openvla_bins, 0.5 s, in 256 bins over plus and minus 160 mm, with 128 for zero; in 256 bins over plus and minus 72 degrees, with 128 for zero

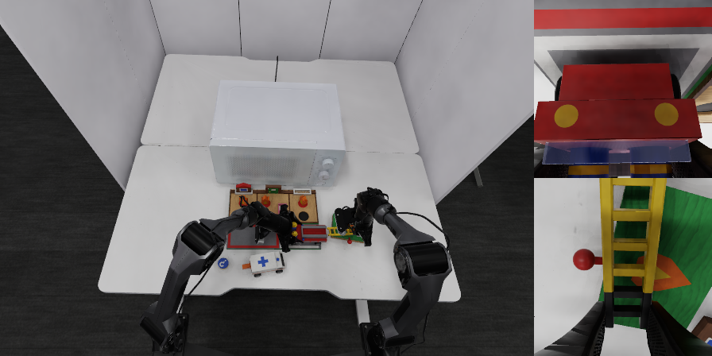R 316 177 1081, 10 51 85, -6 -85 52, 29. L 109 192 1091, 69 38 62, 0 -85 52, 62. Camera 1073, 2 -52 -85

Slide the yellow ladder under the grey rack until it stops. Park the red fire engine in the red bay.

123 128 129 128 128 128 45 128 128 128 128 128 128 128
